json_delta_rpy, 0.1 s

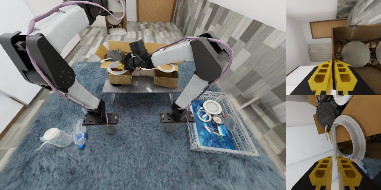R 288 112 432, 49 75 -45, -29 -34 -89, 9. L 428 139 718, 97 -23 2, 3 4 -100, 3. Camera -248 -3 799, 61 -3 -79, -3 -100 2

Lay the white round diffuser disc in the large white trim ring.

{"right": {"position": {"x": -1.1, "y": -0.2, "z": 1.8}, "rotation": {"roll": -0.9, "pitch": 0.5, "yaw": 0.0}}, "left": {"grip": 0.00}}
